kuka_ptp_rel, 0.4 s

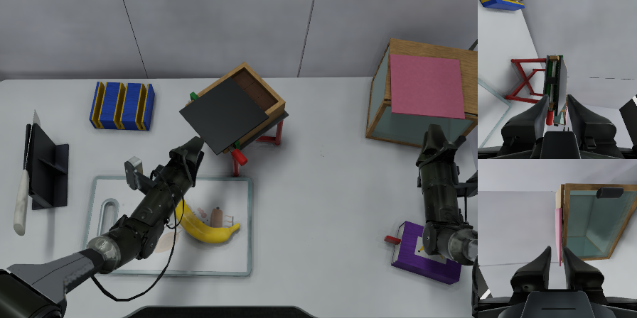R joints -8 104 -30 -4 -64 91, 431 -357 185, 99 -9 -9, -9 1 -100, 19. L joints -30 93 -35 -7 -40 -82, 387 104 198, 87 -41 -26, 22 -14 96, 33. Camera 5 4 999, 41 2 -91, 2 -100 -2

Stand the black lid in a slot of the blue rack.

R: GRIP(20.2)
L: PTP_REL {A1 -1.77, A2 7.90, A3 1.31, A4 -1.57, A5 -17.83, A6 -1.27}
L: GRIP(23.6)
